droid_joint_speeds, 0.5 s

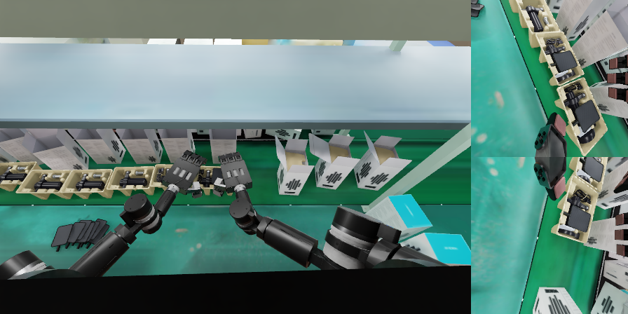R joints 140 -118 -159 -21 -59 39 106, 604 26 196, 33 82 -47, 75 -53 -40, 117, tips -37 84 167, 68 210 227, 65 238 202, 65 257 170. L joints 57 84 134 63 50 -16 116, 611 175 194, 19 -76 -62, -87 -42 24, 117, tips -33 -91 164, 54 -218 212, 48 -244 186, 48 -262 154. Torso joints 136. Base. Camera 114 -1 1040, 61 -3 -79, -3 -100 1

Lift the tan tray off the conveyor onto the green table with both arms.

[0.00, 0.00, 0.00, 0.00, 0.00, 0.00, 0.00, 0.00, 0.000, 0.000, 0.000, 0.000, 0.000, 0.000, 0.000, 0.000, 0.000, 0.000, 0.000, 0.000, 0.00, 0.00, 0.00, 0.00, 0.00, 0.00, 0.00, 0.04, 0.000, 0.000, 0.000, 0.000, 0.000, 0.000, 0.000, 0.000, 0.000, 0.000, 0.000, 0.000, 0.000, 0.038, 0.005, -0.002]
